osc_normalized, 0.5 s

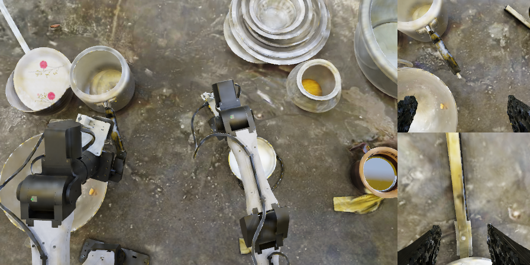R 470 9 87, 24 4 -97, 71 -69 15, 48. L 270 271 302, 47 -2 -88, -2 -100 2, 94. Camera 186 22 1095, 22 6 -97, 26 -97 0

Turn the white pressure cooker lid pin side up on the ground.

[0.022, 0.009, -0.075, -0.002, 0.002, 0.006, -0.01, 0.000, 0.000, 0.000, 0.000, 0.000, 0.000, -1.00]
